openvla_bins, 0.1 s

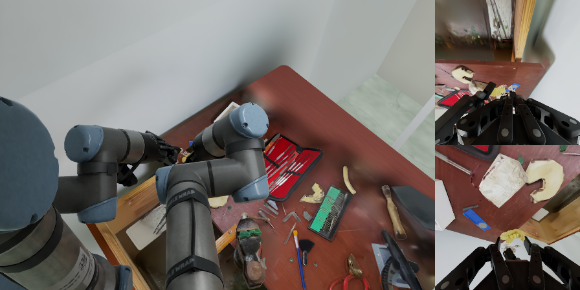R -86 41 914, -50 29 82, -35 79 -50, 58. L -115 16 912, 48 6 87, -66 -63 41, 4. Camera 851, 0 -54 -84

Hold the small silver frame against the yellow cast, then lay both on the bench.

128 129 130 128 129 129 54 128 129 132 127 127 129 0
